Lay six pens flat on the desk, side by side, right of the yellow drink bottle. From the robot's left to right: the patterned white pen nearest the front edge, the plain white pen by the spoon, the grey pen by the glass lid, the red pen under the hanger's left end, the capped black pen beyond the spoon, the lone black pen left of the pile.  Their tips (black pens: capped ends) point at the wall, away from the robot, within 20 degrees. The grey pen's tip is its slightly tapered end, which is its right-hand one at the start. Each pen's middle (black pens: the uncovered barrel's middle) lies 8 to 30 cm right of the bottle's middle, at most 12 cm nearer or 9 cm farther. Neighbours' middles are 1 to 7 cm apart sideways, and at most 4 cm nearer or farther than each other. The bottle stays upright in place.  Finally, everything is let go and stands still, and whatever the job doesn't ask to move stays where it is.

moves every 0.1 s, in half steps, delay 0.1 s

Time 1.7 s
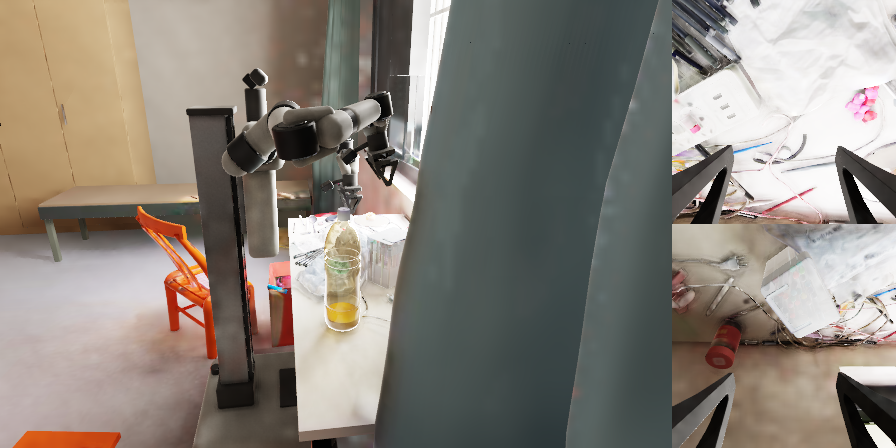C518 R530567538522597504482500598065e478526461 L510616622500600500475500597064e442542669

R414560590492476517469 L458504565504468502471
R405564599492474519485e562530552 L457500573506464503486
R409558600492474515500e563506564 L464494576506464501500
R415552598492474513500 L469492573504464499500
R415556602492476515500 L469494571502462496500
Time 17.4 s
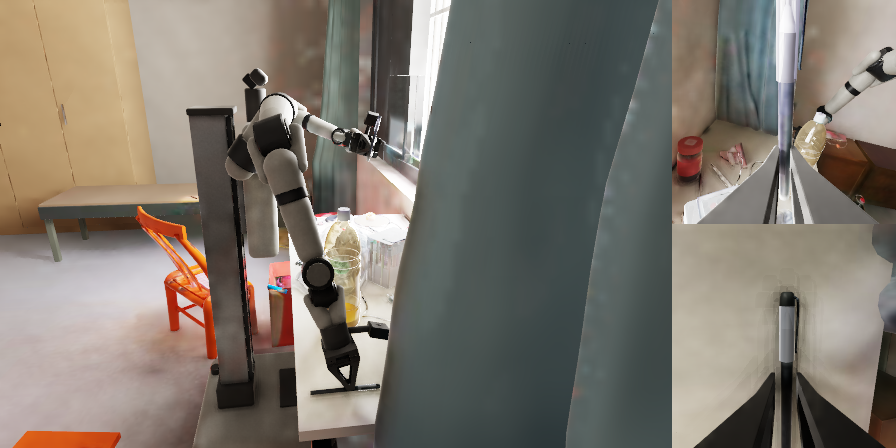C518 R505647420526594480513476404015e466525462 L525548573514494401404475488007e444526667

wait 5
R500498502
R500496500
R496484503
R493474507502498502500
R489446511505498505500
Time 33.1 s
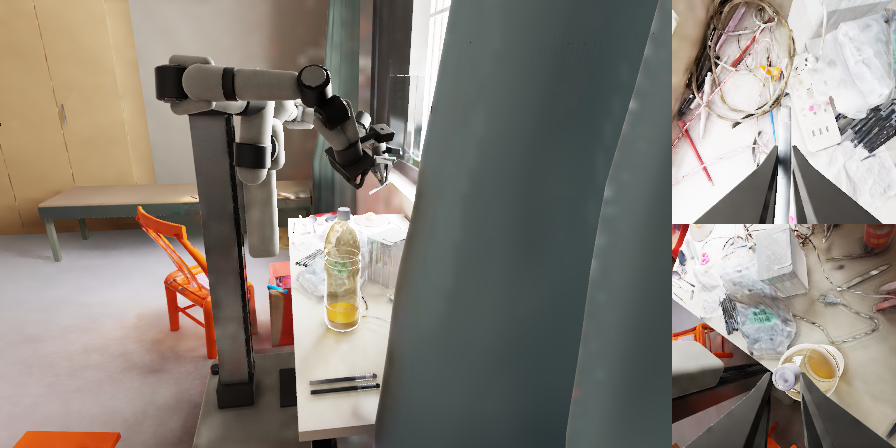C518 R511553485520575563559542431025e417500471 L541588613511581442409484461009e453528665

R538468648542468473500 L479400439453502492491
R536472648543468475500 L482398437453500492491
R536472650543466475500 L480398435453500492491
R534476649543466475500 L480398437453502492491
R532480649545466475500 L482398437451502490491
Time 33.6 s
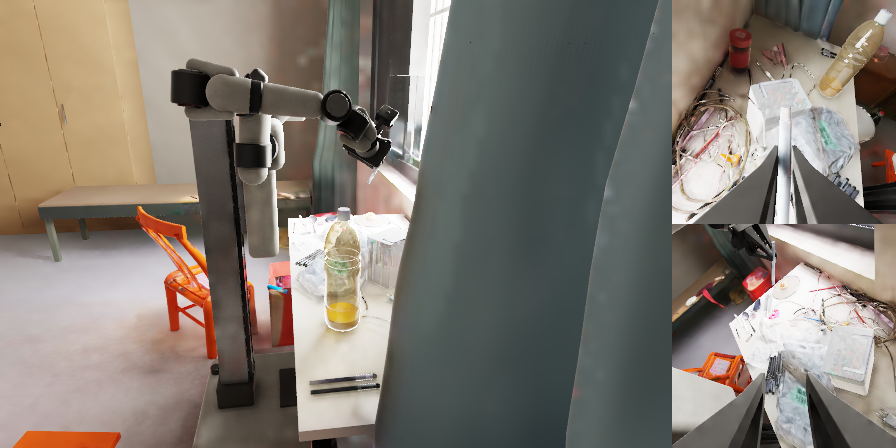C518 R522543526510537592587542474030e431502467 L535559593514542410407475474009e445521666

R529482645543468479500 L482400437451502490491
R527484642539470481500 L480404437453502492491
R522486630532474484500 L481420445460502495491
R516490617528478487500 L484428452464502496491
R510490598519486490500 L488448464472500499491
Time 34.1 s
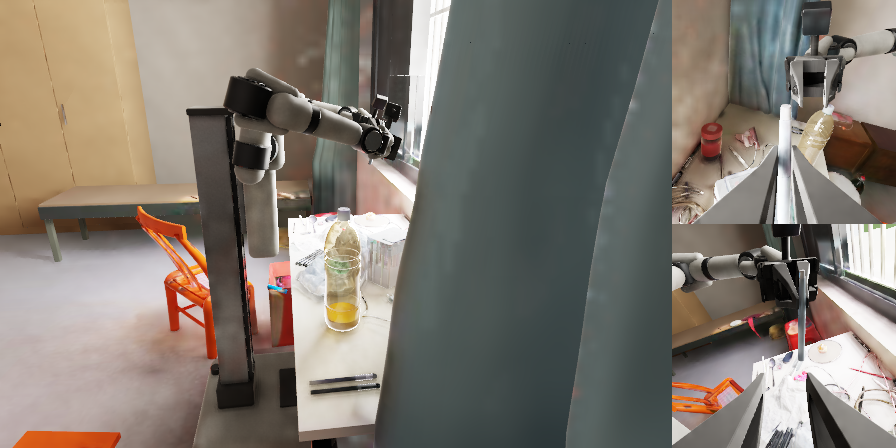C518 R528539556492508599595530505030e455506464 L532537580515506401405475484009e443520666

R502496585513490496500e574536505 L490462471480502500491
R498496566506494497500e552530502 L492480481490502499491
R491504553 L495490489494502499491
R491508537 L497498496
R491502527 L497498496e499488494
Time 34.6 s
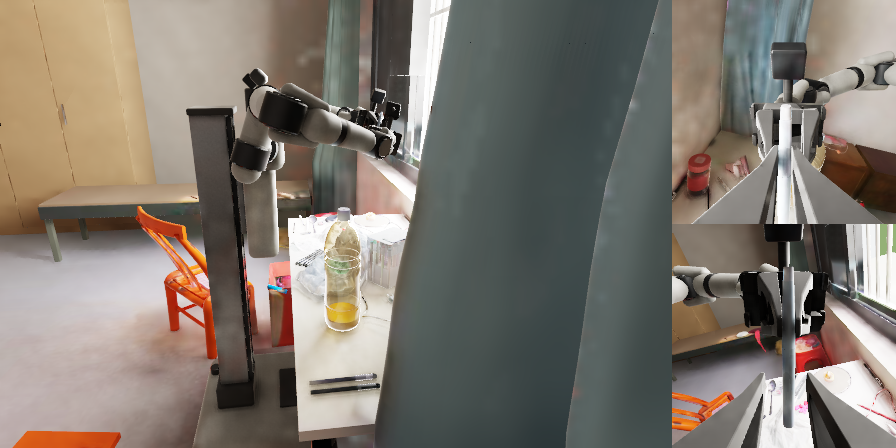C518 R529538574488499599596525512030e470513465 L531530575515494401404475487009e444520666

R494500515 L497500496e499486494
R495500509 L498492498
R495500505 L498490498
R496500503
R496502503500498500469
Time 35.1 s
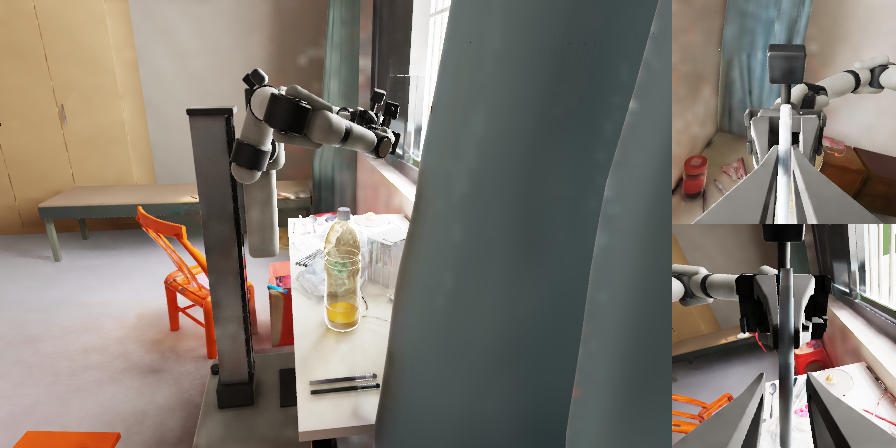C518 R528538576488499599596525512030e472513466 L530530574515493401404474487009e444519665

R496502501500498500469
R496502501500498500483
R496500501500498500491
R496502501498498500491
R496502501498498500491
R496500501
R496500501
R496500501
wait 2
L498500500500500500516
L500500500500500500516
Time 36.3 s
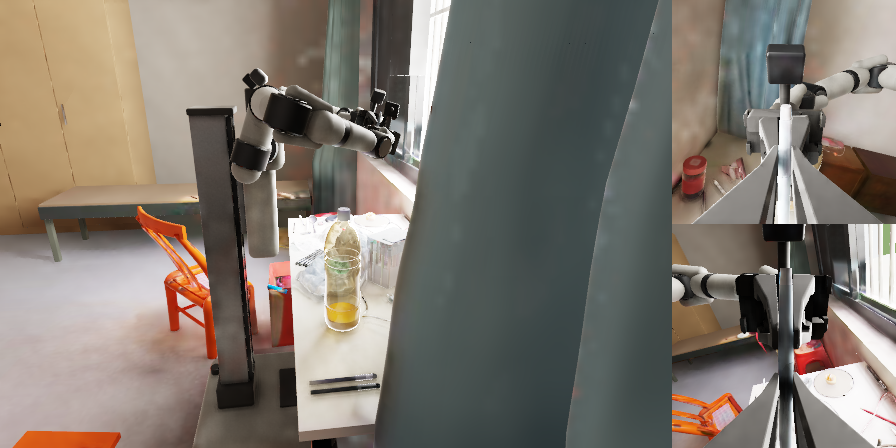C518 R528538576487499599596526512010e472513466 L530530574514493401404474488010e444519665

L500500500500500500513
L500502500
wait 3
R500498498 L500502502
R500500496 L500502504
R502500482 L501504512502498500500
R502500470498502502491 L502506520
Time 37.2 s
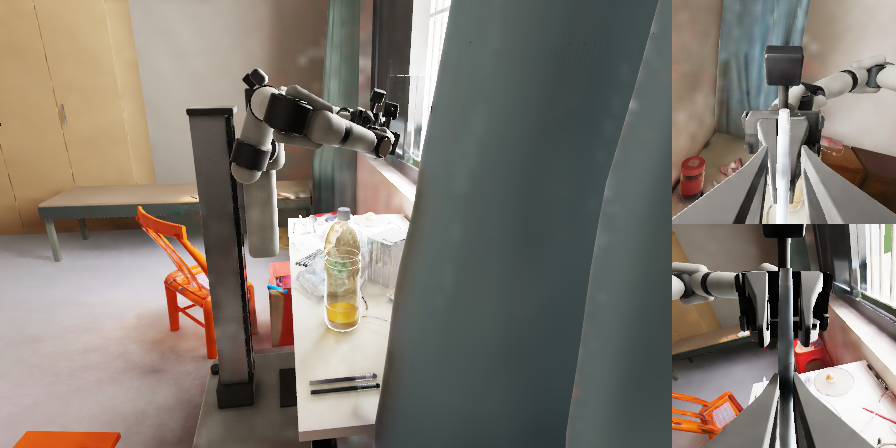C518 R528538576487500599596525513010e470513466 L529530574513493401404474489024e444519665

R499506441491508505491 L506518535508496503500
R494508421487512508491 L511530546513494506500
R489510392478518513491 L517550559521490509500
R485510373472524517491 L520562563527488509500
R479510358465528520491 L526576566533486512500
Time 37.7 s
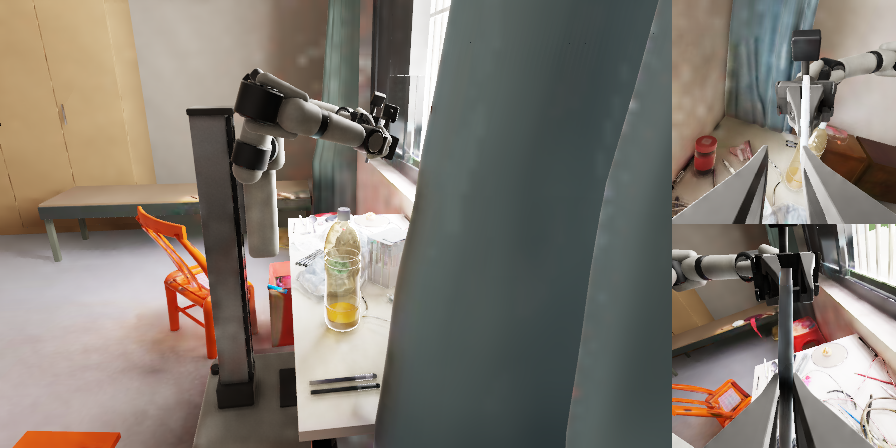C518 R525542555496515599594535498010e452506464 L532538585518506402406472481024e441516665

R474512352463530522491 L528586566536486515500
R470514349461530521491 L532588566538486515500
R470516349459532521491 L534588567538486515500
R472514347459532519491 L533588560539486513500
R471516345461532521491 L533588560539486513500
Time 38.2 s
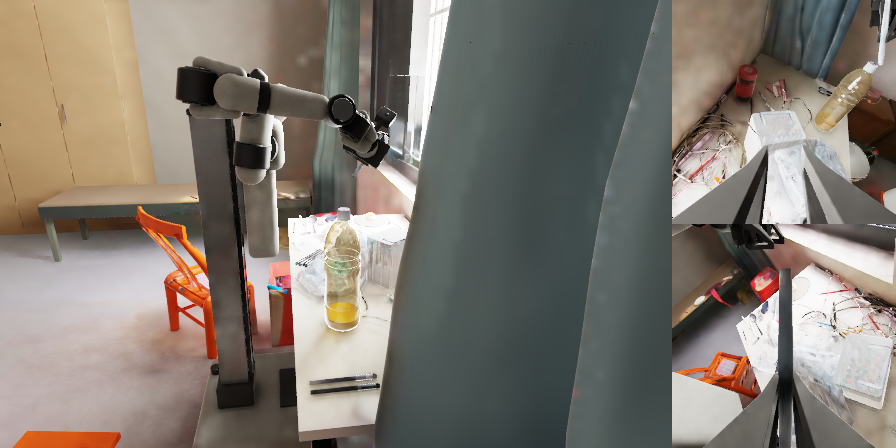C518 R518547519513550586580546462010e426500468 L539561601525541412413470461024e443518665

R468520349461530523491 L533586560536486515500
R466524351461530523491 L535586561536486515500
R466528353461530521491 L533586560537486513500
R462536352461532523491 L533586560537486513500
R461544360463530524491 L533586560539486513500
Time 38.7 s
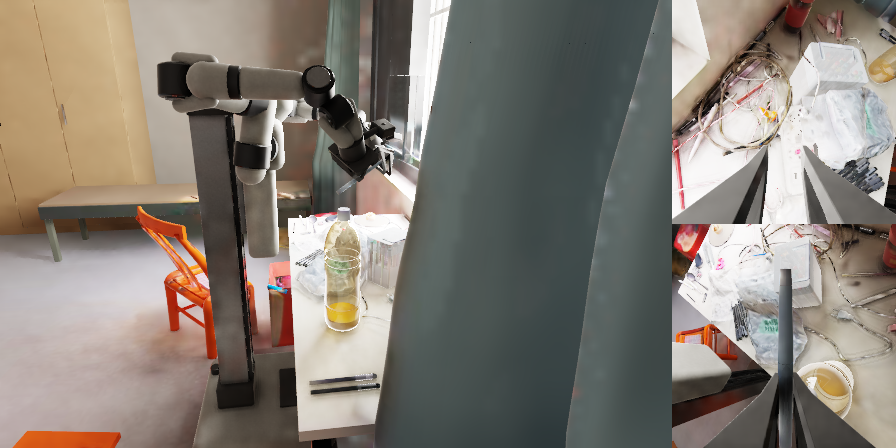C518 R511553485519577561560540431010e418498472 L545581615527568431421475444024e450524665

R460552364463530524491 L533588558539486513500
R463568379465528524491e519480508 L530588554536488515500
R468580387465526520491e528484501 L529588556535488514500
R467604407469524520491 L528584552533488512500
R470618420472524519491 L526580548531490510500
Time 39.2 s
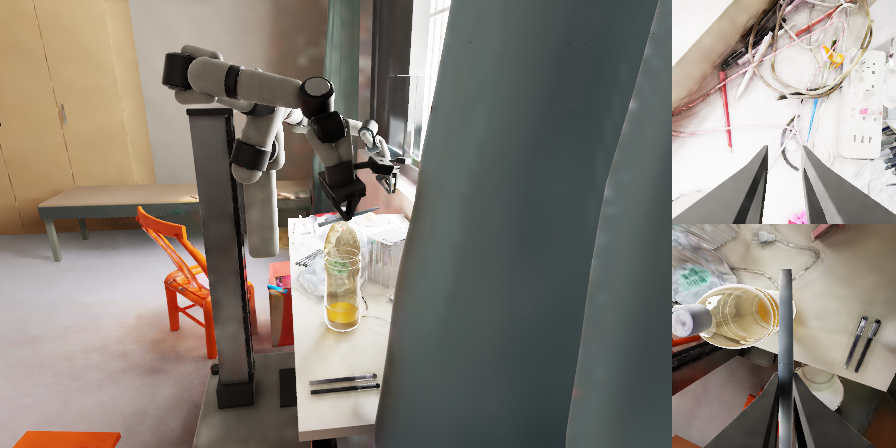C518 R501572451513596526532521408010e423495472 L553606632523590463432488428024e462534662

R479630443476518515491 L523576541525492509500
R483636460480516512491 L522574537521492507500
R487642472485514508491 L516572532515494506500
R493644477487510506491 L509576525511496505500
R494644485492508503491 L506572521507496505500
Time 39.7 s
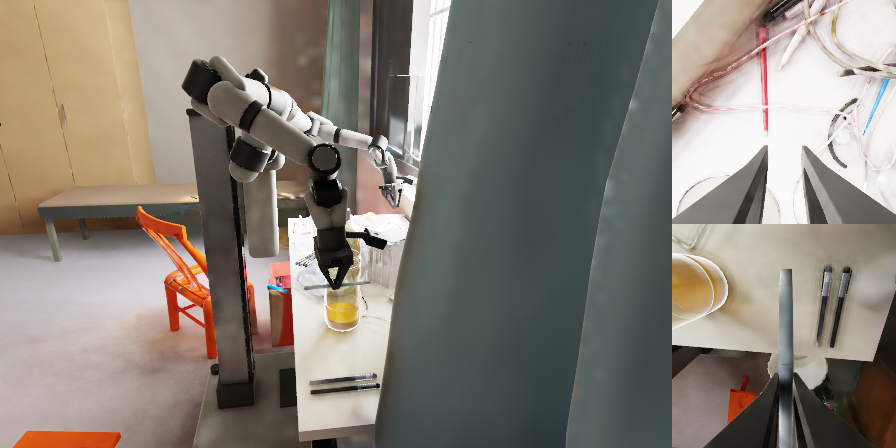C518 R497607440506600507518506402010e437501466 L558624642518596481437497422024e471543657

R493644493494506501491 L508566519508498503500
R490628497496506500491 L508558515506498501500
R492612499 L506552513504498500500
R495582495498504500491 L504540513504498500500
R494560497 L505528511
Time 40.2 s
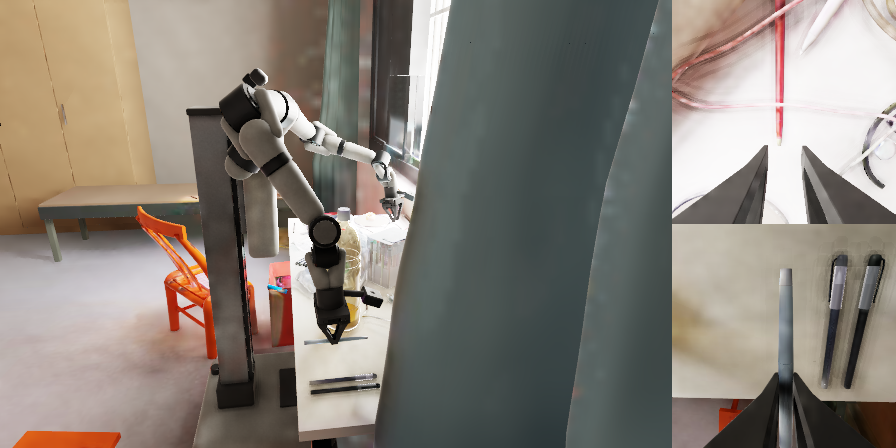C518 R496634439507600503515502401010e452512461 L559637646516598486438499421024e475550654

R492534499 L505512507
R495516495 L505506505
R497506494 L503502504
R497502494 L503500504
R497500494 L504500502
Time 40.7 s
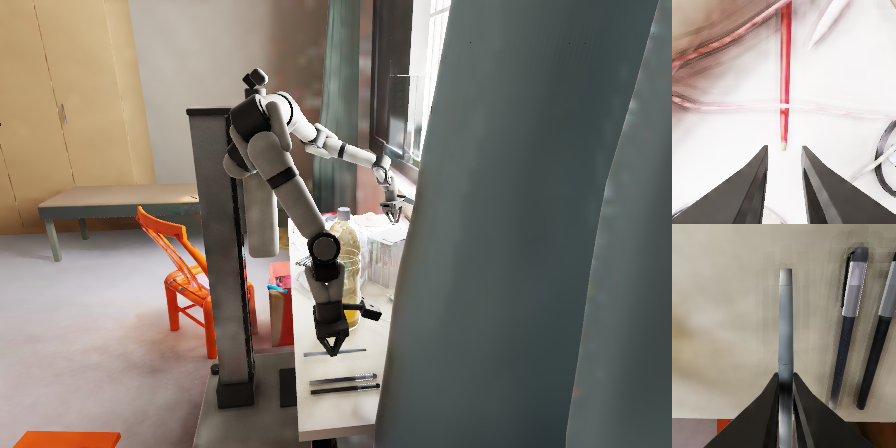C518 R496640439507600503515502401010e456516460 L559640646516598486439499421024e476551652

R499500496 L504500502
R499500496 L504500502
R499500496 L503498504
R499500496 L503498506
R497500496 L501500504
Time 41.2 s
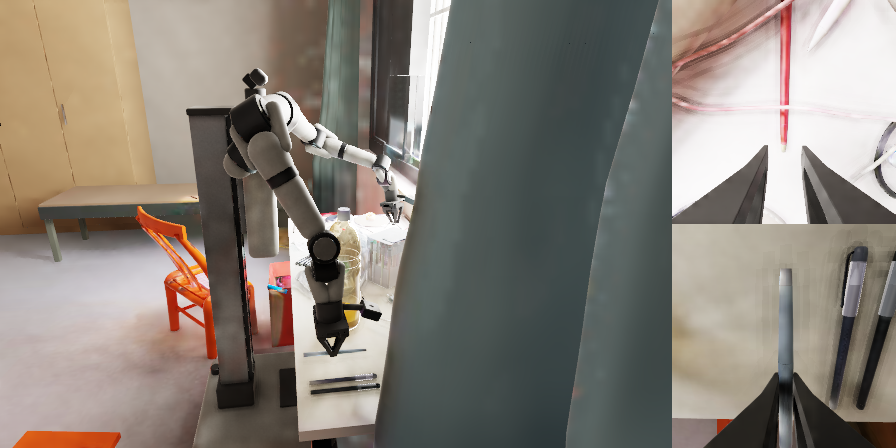C518 R496640439507600503514502401010e457516460 L560639646516598486439499421024e476552652

R499500496 L501500504
R497500496 L501500504
R497500496 L501500504
R499500496 L501500504
R497500496
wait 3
R498502498 L500502502
R498504498 L500504500
R500512500 L500514498
R500520502 L505524495502500500500
R500528502 L505534491
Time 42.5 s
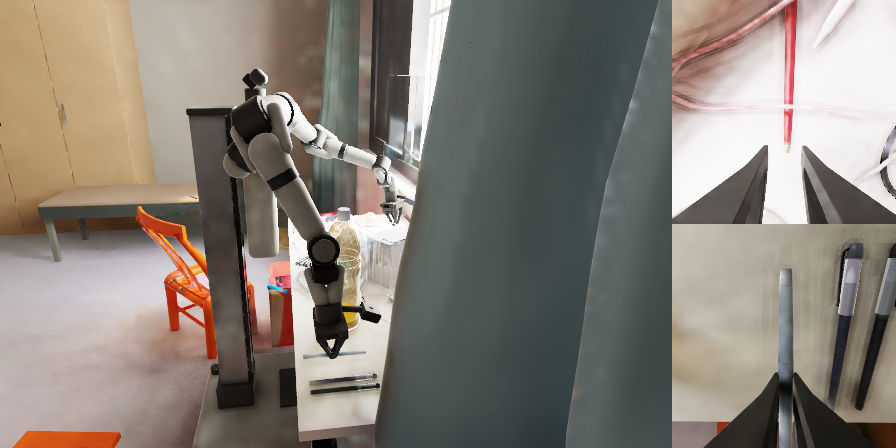C518 R496642438507600503514502401010e458517460 L560642648516598488439500421024e477553652

R502530500 L506538485
R502526500 L506532487
R502520502 L505524491
R504510500 L505512493
R506504501 L505504495
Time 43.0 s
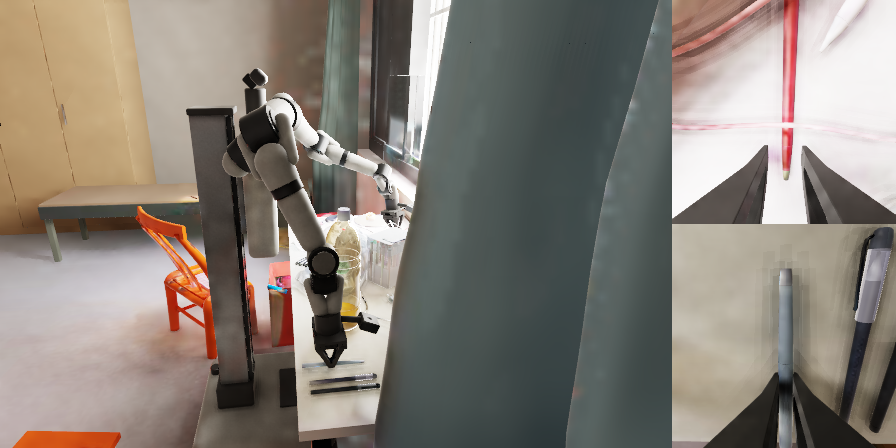C518 R495648438506600503514502401010e460521460 L561649646516598487439500421024e479557649

R506502501 L502502496
R504500499 L502500496
R502500498498502500514 L502500496
R504500499498502500508 L502500496
R502500500500500500506
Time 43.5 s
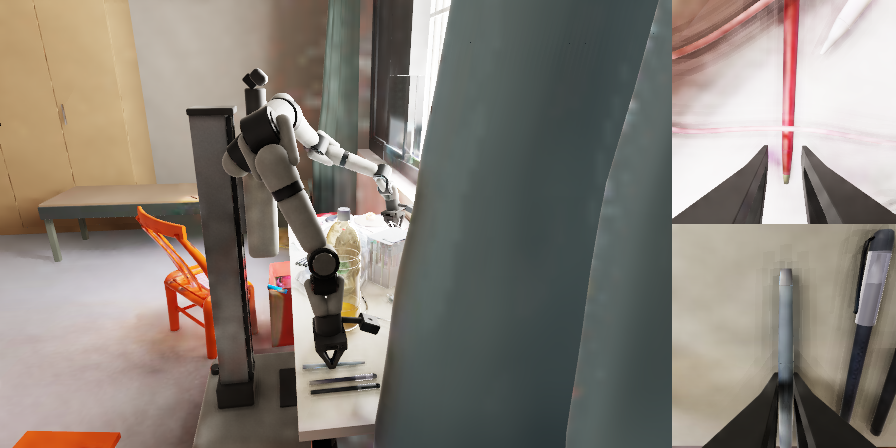C518 R495648438506600502513501401018e461521460 L561649646516598487439500421024e479557649

R504500502
hold
L500500496
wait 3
L500500496
hold
R500498500 L500502498500502500476
R500496500 L500502498500502500476
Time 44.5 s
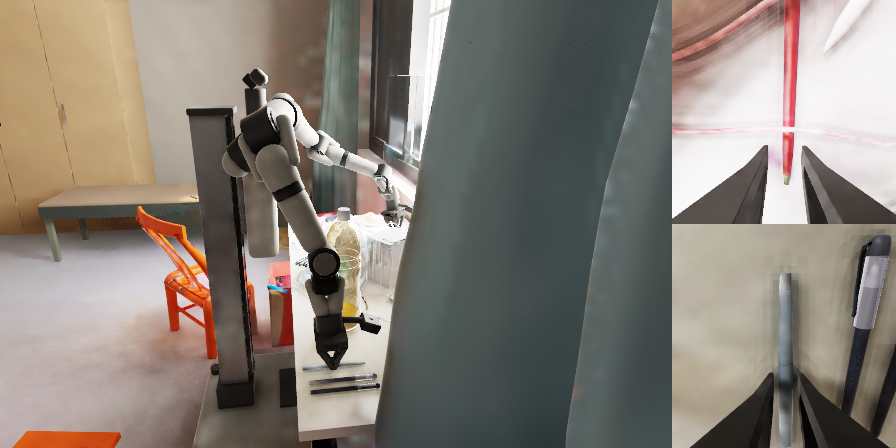C518 R496648438507600502513501401018e460521460 L561649646517598487439500421010e479557648

R500482498 L498500498500500502490
R498470498 L498500500500500502493
R500440498 L498500500500500502493
R498416498500498500500 L498502500500500502493
R502384496502496500500
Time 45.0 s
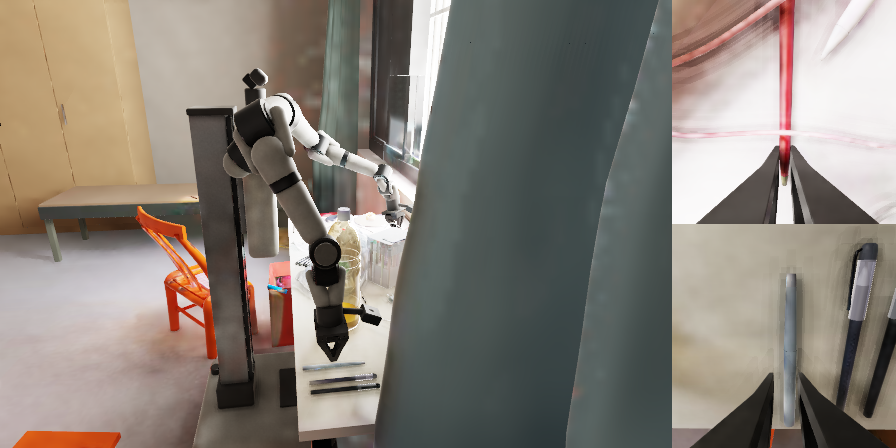C518 R496639440506600503514502401018e454515461 L562649645517598487438500421007e479557648

R500366496504496500500
R508348497504496499500 L496500501
R508342503506496499500 L496500501
R510342513509492495500
R509344521513490492500
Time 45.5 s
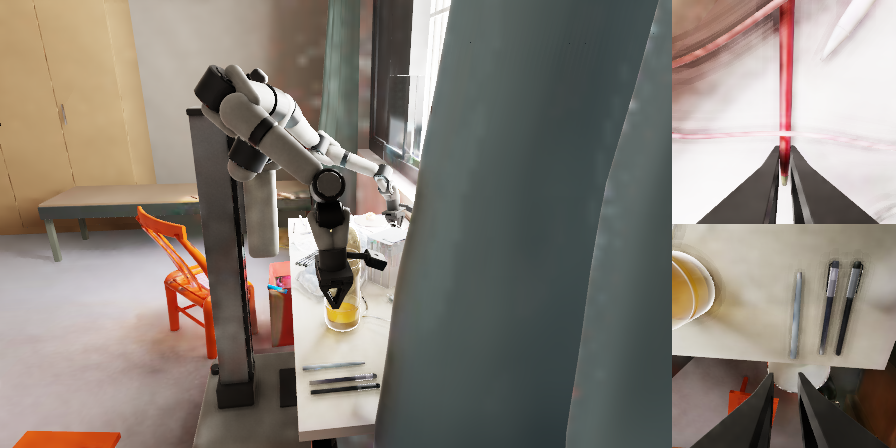C518 R498603442505599510520509402018e436500467 L562649645517598487438500421008e479557648

R510350533518488488500
R511354542522486487500e439466539
R515372562526482485500e451472534
R513388574528480483500
R518414599532476482500
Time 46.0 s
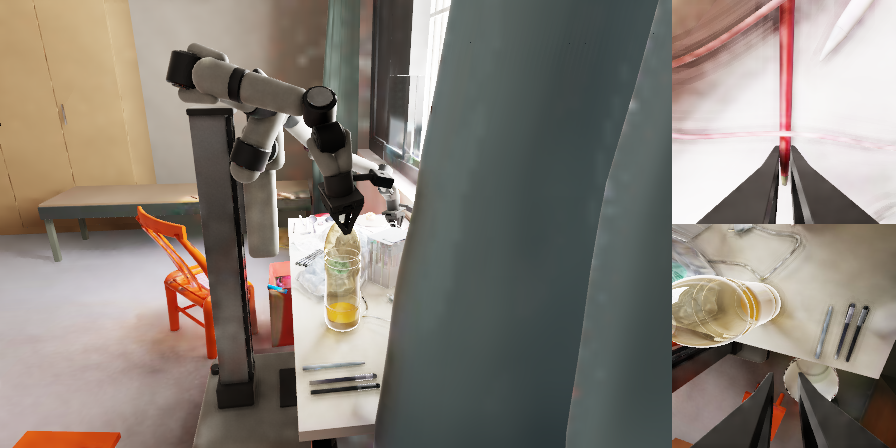C518 R503568456513594533535527410018e422494474 L562649645516598487438500421008e479557648

R532418615535474478500
R534440635535468476500
R537456642531464474500
R538474654521456474500
R536488651511454473500
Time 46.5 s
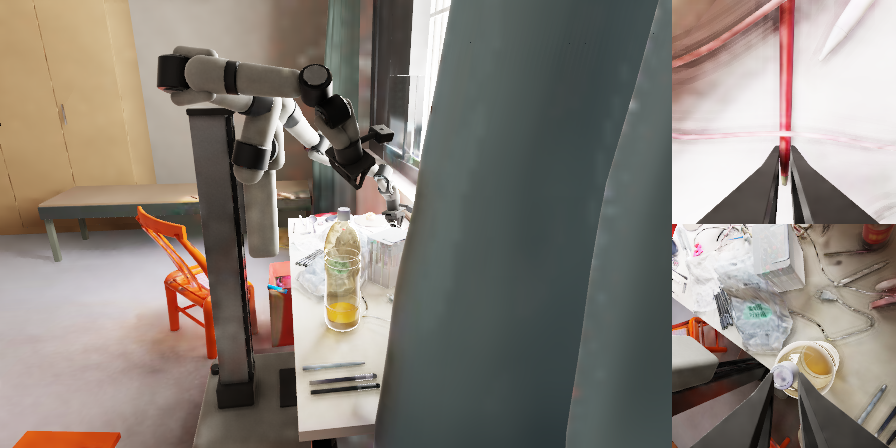C518 R511554489517578560565536433018e419496473 L562649645516598487438500421008e479557648

R536500653502448470500
R536510653496446469500
R535518655490442469500
R534522651486440466500
R536522651484440466500
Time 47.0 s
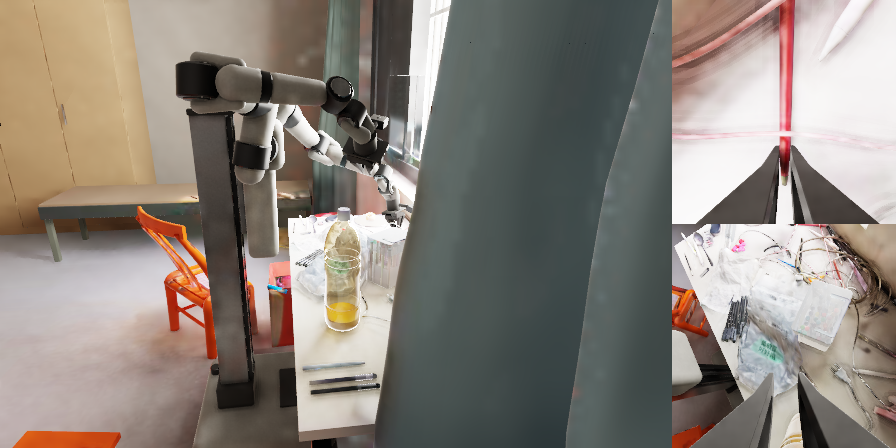C518 R520555524510577563593515468018e432499468 L562649645516598487438500421008e479557648

R533526655486440466500
R531530657486440468500
R527532654486440468500
R524542650486438468500e660546546
R523554642488440468500e641544568
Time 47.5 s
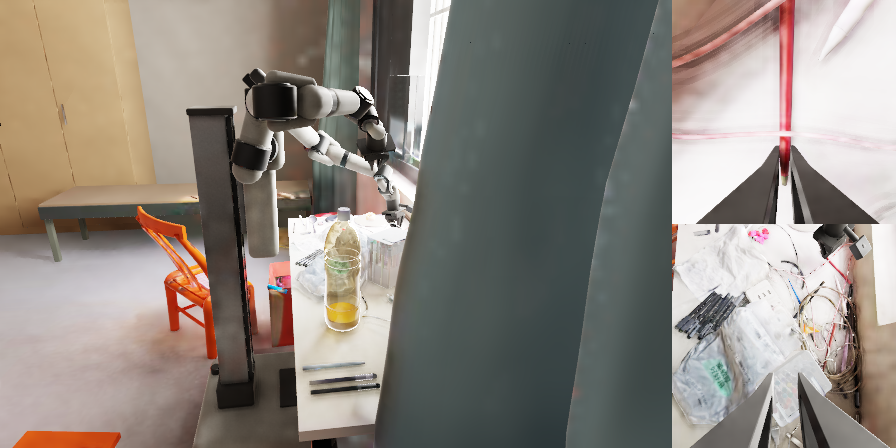C518 R528562561503584555597484519018e469508467 L562649645516598487438500421008e479557648

R514570629486440466500
R505582624486438466500
R495614606484438470500
R494622600486440470500
R492624596486442470500
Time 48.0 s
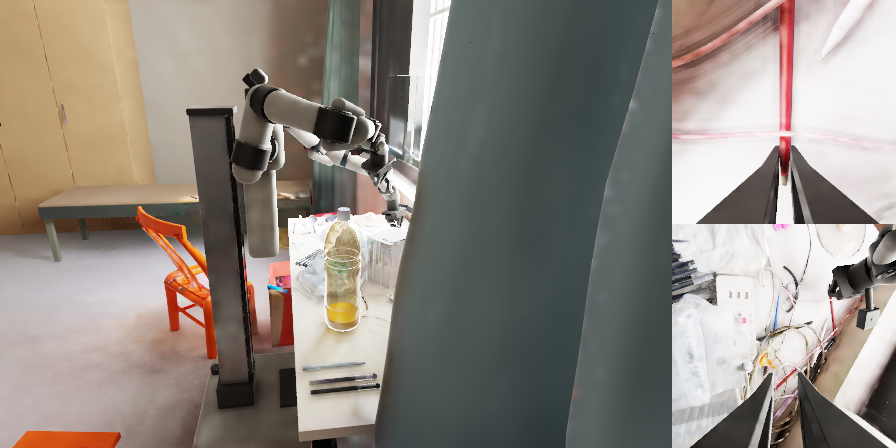C518 R533587593505590544560462570018e498524487 L562649645516598487438500421008e479557648

R493626594485446472500
R493624588489454476500
R494620582492462481500
R497616572496474487500e519586579
R500612566497484492500e509588574
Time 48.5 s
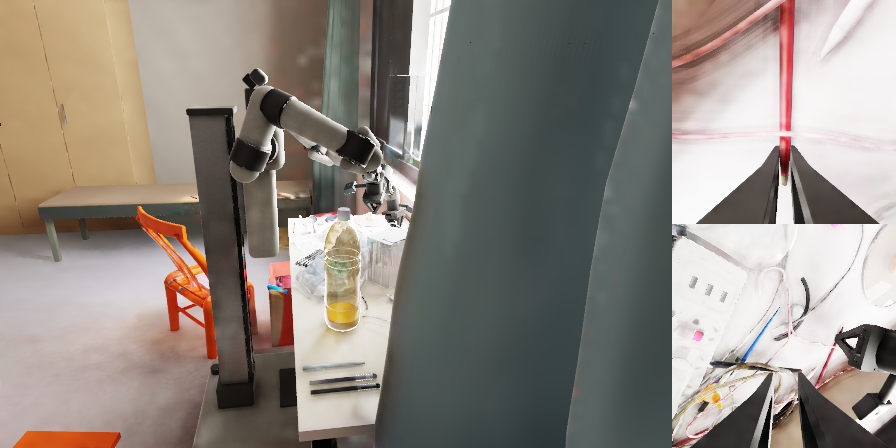C518 R533616610508593537525462589018e509539508 L562649645516598487438500421008e479557648

R496602552500492498500
R497586544
R498562532
R497546522
R496524514
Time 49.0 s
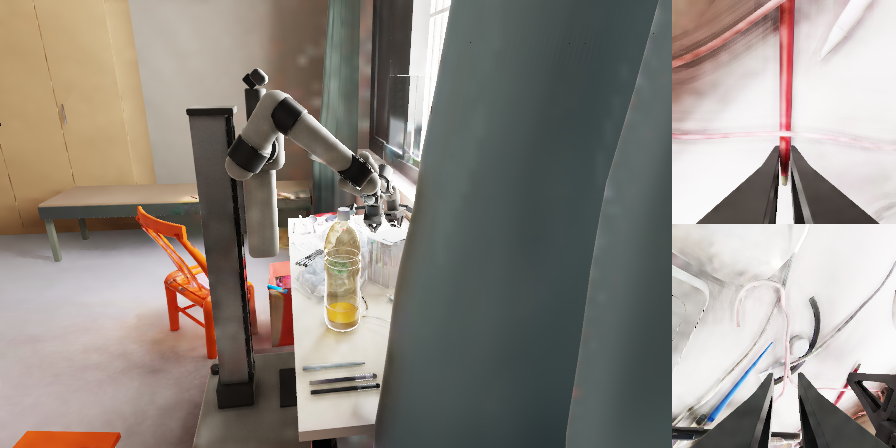C518 R534638621508593537520462590018e509555521 L562649645516598487438500421008e479557648

R499512508
R500504502
hold
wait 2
R500504500
R500506500
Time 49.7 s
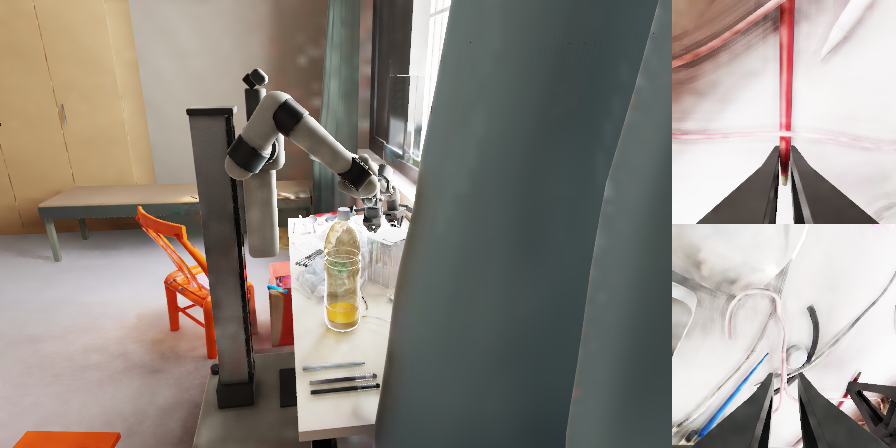C518 R534639622509592538520462590018e509557523 L562649645516598487438500421008e479557648

R500514502
R501520506
R499526508498502500500
R499528512
R497522512
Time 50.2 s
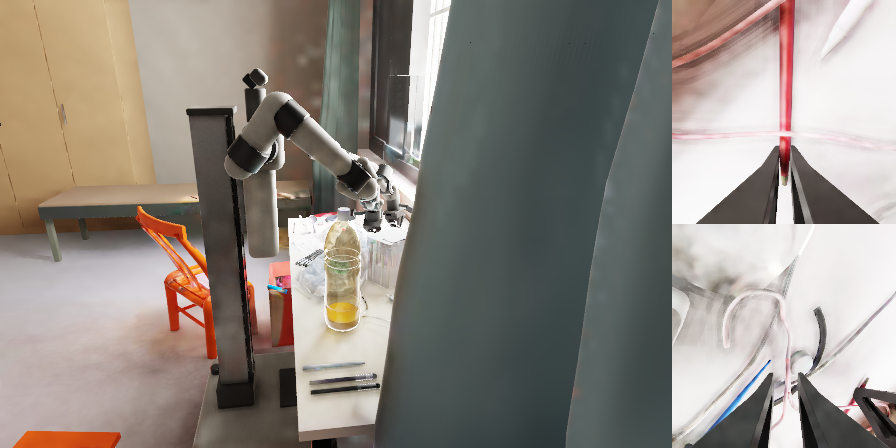C518 R534644623509593536520463591018e508559526 L562649645516598487438500421008e479557648

R499518508
R501510506
R500506504
hold
hold
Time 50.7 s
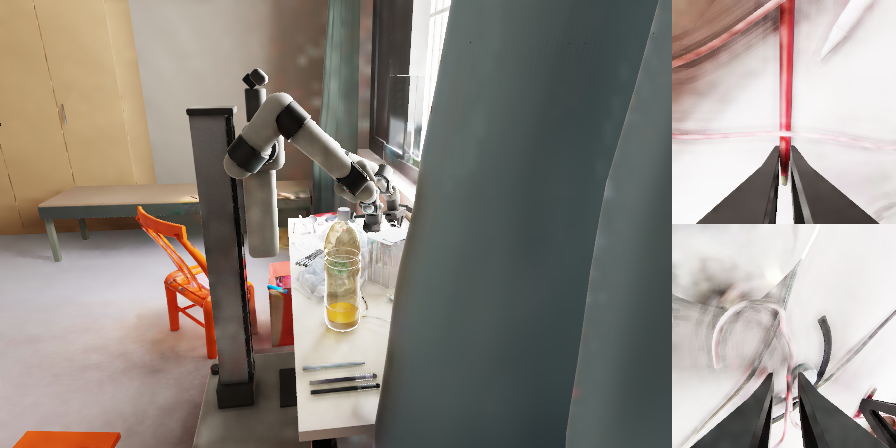C518 R534646624509593536521463590018e507561528 L562649645516598487438500421008e479557648

R502500500500500500482
R500500502502500500482
R500500500500500500495
hold
hold
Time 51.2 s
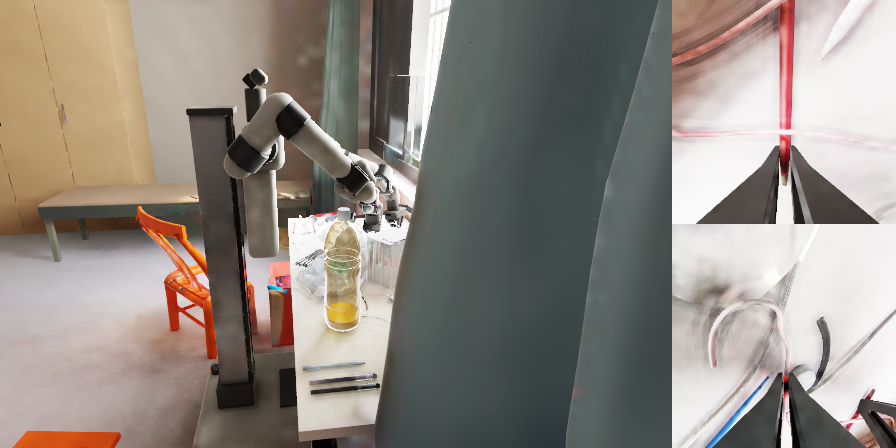C518 R534646625509593537520462590004e507561528 L562649645516598487438500421008e479557648

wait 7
L498498500
L498496502
L491496509504498502493
L484496512503494504493
L469496520503490504493
L460494531505488505493
